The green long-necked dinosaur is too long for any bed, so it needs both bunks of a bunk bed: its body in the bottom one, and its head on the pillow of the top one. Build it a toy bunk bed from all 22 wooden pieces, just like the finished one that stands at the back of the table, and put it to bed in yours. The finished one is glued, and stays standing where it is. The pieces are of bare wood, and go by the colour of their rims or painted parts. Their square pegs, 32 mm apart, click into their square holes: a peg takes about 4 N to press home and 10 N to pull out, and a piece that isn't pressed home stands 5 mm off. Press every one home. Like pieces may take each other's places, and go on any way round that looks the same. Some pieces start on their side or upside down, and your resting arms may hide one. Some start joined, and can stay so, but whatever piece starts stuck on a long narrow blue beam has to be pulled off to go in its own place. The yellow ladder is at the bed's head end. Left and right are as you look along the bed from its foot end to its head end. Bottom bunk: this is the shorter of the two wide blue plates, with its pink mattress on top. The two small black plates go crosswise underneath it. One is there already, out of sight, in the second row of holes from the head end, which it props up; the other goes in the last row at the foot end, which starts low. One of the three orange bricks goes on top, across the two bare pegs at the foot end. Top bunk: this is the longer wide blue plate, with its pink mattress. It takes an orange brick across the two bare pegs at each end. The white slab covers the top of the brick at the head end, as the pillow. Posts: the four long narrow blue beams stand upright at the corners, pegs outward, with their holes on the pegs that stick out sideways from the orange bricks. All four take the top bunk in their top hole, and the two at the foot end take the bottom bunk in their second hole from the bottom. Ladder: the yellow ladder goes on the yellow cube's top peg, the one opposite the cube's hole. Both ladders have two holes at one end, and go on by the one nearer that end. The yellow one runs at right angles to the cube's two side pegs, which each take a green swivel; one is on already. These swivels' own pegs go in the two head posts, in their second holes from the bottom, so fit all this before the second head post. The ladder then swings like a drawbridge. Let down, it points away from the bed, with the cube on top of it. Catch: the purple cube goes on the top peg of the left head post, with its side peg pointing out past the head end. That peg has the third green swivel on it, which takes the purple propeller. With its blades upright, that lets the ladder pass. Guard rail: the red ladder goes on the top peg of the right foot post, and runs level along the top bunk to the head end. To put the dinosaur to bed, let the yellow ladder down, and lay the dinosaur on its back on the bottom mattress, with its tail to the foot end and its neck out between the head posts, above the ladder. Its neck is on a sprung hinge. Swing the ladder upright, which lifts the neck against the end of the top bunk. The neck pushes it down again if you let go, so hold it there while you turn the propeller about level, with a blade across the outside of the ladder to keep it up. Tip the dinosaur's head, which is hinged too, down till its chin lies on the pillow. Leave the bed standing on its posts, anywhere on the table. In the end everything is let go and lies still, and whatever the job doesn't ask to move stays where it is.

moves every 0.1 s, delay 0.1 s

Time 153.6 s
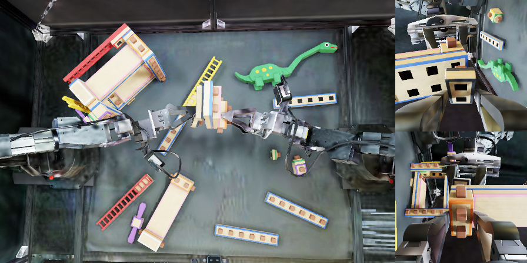C584 R509657276404502528498400502031 L493659279595521525522403495031

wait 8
L501501499
hold
hold
hold
hold
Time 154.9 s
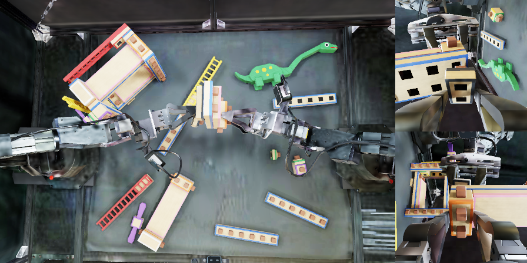C584 R509657276404502528498400502031 L493659279595520525522403495031

hold
hold
hold
hold
hold
hold
L500500500
L501499500
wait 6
L500500500
L499500500
L500497502
L500493503
L500491505
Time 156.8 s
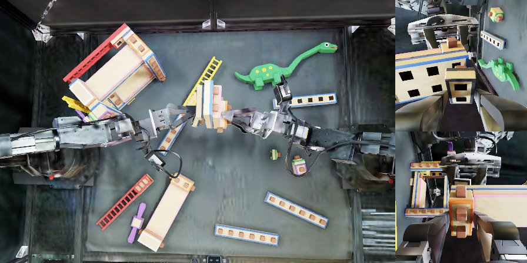C584 R509657276404502528498400502031 L493659279595521525523403495031

L500491507
L499491509
L499490510
R499501498 L498491510
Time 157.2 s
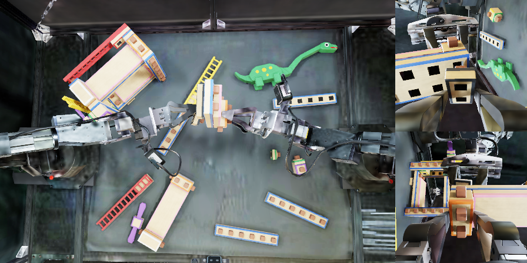C584 R509657276404502528498400502031 L494658280595521524523403495031

R499501498 L498492509
R499501498 L499493509500498497490
L499494508500498496490
R499502499 L499494507499496494490
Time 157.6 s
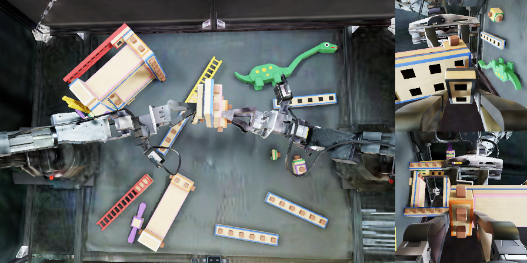C584 R509657276404502529499400502031 L494657280595521523523403494031

R499502498 L499496506499495493490
R499503497 L499498503499494492490
R499504496 L499498502499494492490
R498504495 L499499501500494493490
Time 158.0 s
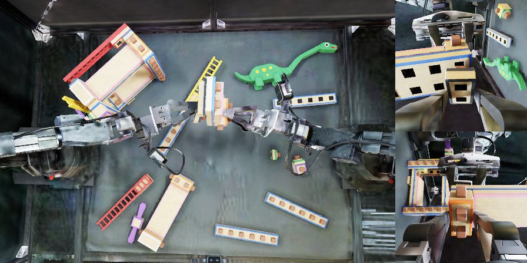C584 R509656277405501530500400502031 L494657281595515528516401496031

R498504495 L499500500501494494490
R498504495 L498500499502494494490
R498504494 L498500499502495494490
R498504494 L499501498503495494490
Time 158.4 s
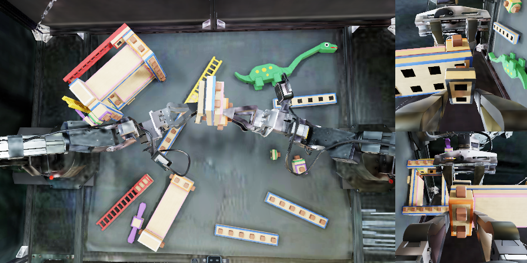C584 R509656277405501530500400502031 L495657281594508534510401495031

R498504494 L499501497503495495490
R498504494 L499501497500495496490
R498503494 L499501496498495497490
R498503495 L500501496496495497490
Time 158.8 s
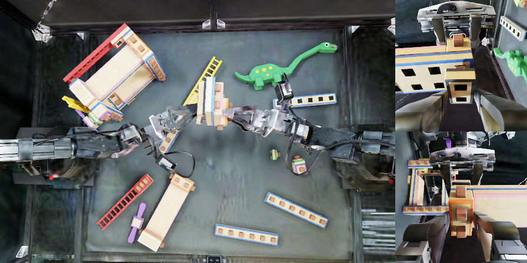C584 R509657277404502529499400501031 L495658280592503540506400496031

R499503496 L500501497494494497490
R499502499 L500500499494494496490
L500500498493494496490
L500500499498496496490
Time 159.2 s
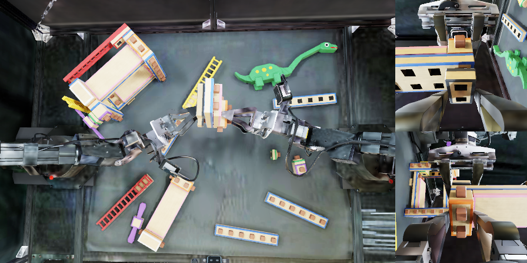C584 R509657276404502528499400503031 L495659279589503546502400502031

L500501499503498497490
L500501500504500499490
hold
hold
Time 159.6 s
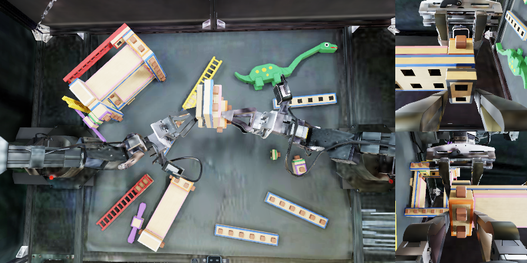C584 R509657276404502528498400502031 L495659279588500548500400500031

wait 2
R497499496500498500490 L506498493501503499490
R495498492501497500490 L512496487501505499490
R495497492 L511496488501504499490
R495496492 L509495487501505497490
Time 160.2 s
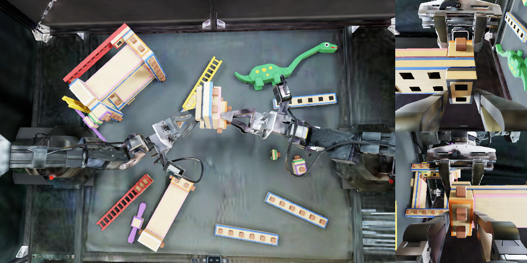C584 R509658276404503528497400501031 L496660278588500547500400500031

R494495490501497501490 L510495484501506496490
R494495490501497501490 L510494483501504498490
R493494490501497501490 L509493483502503501490
R493494490501497501490 L509493483502505503490
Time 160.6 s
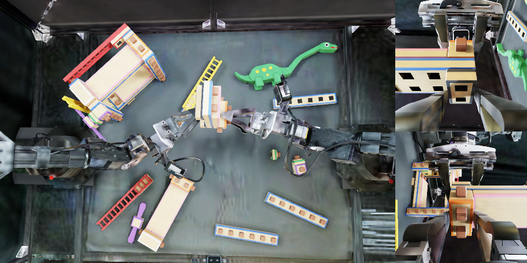C584 R509658276404504528497400501031 L496660279587500549500400500031

R494494489501497501490 L509492483501508503490
R494494489501497502490 L509492484501510500490
R494493490501497502490 L509492484502511497490
R493494489501496501490 L508492483502508495490
